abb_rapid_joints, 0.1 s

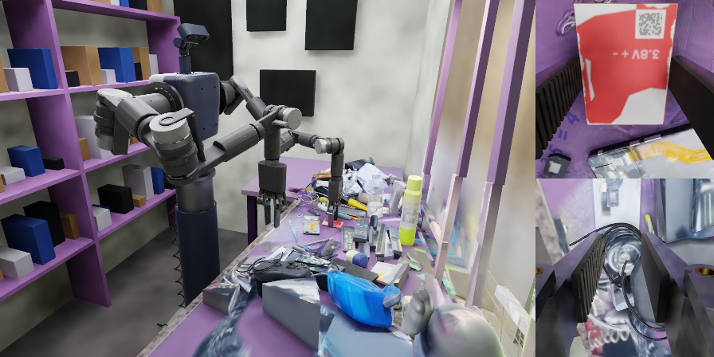R joints -15 62 23 -94 77 106 -14, 443 -251 173, 1 0 -100, 96 -26 1, 26. L joints -136 -103 140 -56 -27 96 -43, 579 126 10, 0 -1 -100, -10 -100 1, 56. Camera 757 -1145 664, -32 88 -34, 94 35 0
T_ROB_R: MoveAbsJ [-14.7,61.9,23.3,-93.7,77.1,106.4,-13.6], vmax, fine, tool0;
T_ROB_R: g_MoveTo 25.7;
T_ROB_L: MoveAbsJ [-135.7,-103.1,140.2,-56.2,-27.0,95.6,-42.8], vmax, fine, tool0;
T_ROB_L: g_MoveTo 56.5;

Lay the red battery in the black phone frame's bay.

T_ROB_R: g_MoveTo 28.3;
T_ROB_L: MoveAbsJ [-136.3,-103.0,140.0,-57.4,-27.4,97.1,-43.2], vmax, fine, tool0;
T_ROB_L: g_MoveTo 53.3;
